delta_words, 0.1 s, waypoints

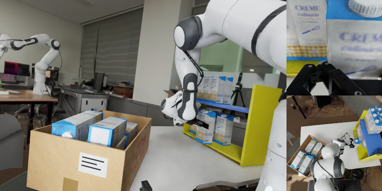R 428 216 959, 88 34 32, 35 -2 -94, 67. Camera 359, 1 7 100, 99 -12 0

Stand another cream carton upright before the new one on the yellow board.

R right 16 down 1 away 11 tipaway 0 close 37
